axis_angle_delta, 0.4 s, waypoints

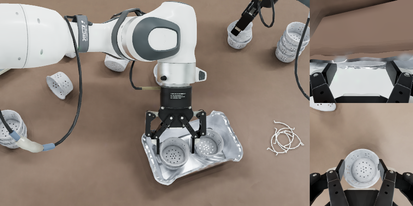R 721 -276 60, -8 29 -95, 86 -46 -21, 68. L 316 -93 54, -78 -7 -62, 9 -100 0, 80. Camera 2 -2 867, 48 -4 -88, 4 -100 7

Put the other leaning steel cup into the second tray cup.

right position: -1.5 0.3 5.1; rotation: -0.58 -0.36 -0.73 5.1; gripper: 2.7
left position: 3.1 0.3 4.4; rotation: 0.25 -0.44 0.86 6.5; gripper: 8.8
